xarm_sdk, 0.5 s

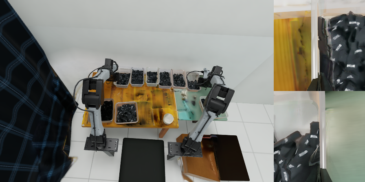R 491 -429 44, 47 7 -88, -5 -99 -11, 2. L 491 237 53, 44 -14 -89, -8 -99 12, 2. Camera -163 42 969, 52 2 -86, 6 -100 1
right.set_servo_cartesian([491.1, -428.5, 44.2, -173.0, -27.4, -6.1])
right.set_gripper_position(18)
left.set_servo_cartesian([491.1, 236.6, 53.4, 172.5, -26.5, -1.1])
left.set_gripper_position(17)

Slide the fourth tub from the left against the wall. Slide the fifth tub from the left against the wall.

right.set_servo_cartesian([512.7, -415.3, 44.3, -172.3, -27.0, -4.4])
right.set_gripper_position(0)
left.set_servo_cartesian([519.1, 206.8, 53.1, 173.3, -27.8, 3.3])
left.set_gripper_position(0)
